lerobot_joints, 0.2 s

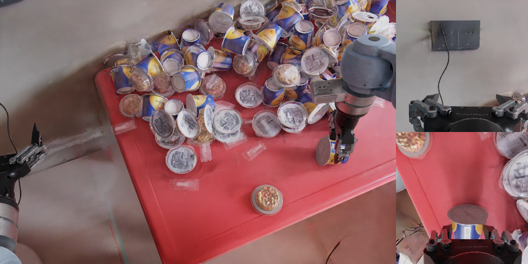R joints -123 -18 73 96 19 -37 -69, 362 -443 35, -15 -3 -99, 93 -34 -13, 56. L joints 57 -43 -19 -131 -57 33 -35, 549 224 243, 96 -11 -24, -12 -99 -3, 104. Camera 102 -2 887, 44 -15 -89, -33 -94 0
{"right_j1.pos": -122.6, "right_j2.pos": -17.9, "right_j3.pos": 72.5, "right_j4.pos": 95.9, "right_j5.pos": 19.2, "right_j6.pos": -36.6, "right_j7.pos": -69.3, "right_grip.pos": 54, "left_j1.pos": 56.6, "left_j2.pos": -43.5, "left_j3.pos": -19.3, "left_j4.pos": -131.2, "left_j5.pos": -56.7, "left_j6.pos": 32.8, "left_j7.pos": -34.8, "left_grip.pos": 100}

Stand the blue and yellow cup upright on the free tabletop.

{"right_j1.pos": -122.3, "right_j2.pos": -17.8, "right_j3.pos": 72.3, "right_j4.pos": 96.1, "right_j5.pos": 18.8, "right_j6.pos": -36.7, "right_j7.pos": -69.5, "right_grip.pos": 41, "left_j1.pos": 56.6, "left_j2.pos": -43.5, "left_j3.pos": -19.3, "left_j4.pos": -131.2, "left_j5.pos": -56.7, "left_j6.pos": 32.8, "left_j7.pos": -34.8, "left_grip.pos": 100}
